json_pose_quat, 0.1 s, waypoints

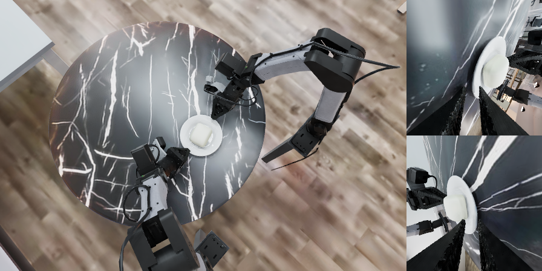R 297 -97 33, 1 75 -66, 3 -66 -75, 25. L 283 77 22, -2 -74 -67, 1 -67 74, 25. Camera 136 147 910, 16 -18 -97, -73 -68 0
{"right": {"position": [0.297, -0.097, 0.033], "rotation": [0.412, -0.911, -0.010, -0.008], "gripper": 0.025}, "left": {"position": [0.283, 0.077, 0.022], "rotation": [0.406, 0.914, 0.001, -0.011], "gripper": 0.025}}

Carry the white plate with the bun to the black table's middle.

{"right": {"position": [0.289, -0.092, 0.016], "rotation": [0.405, -0.914, 0.006, 0.007]}, "left": {"position": [0.284, 0.068, 0.015], "rotation": [0.390, 0.921, 0.006, -0.011]}}
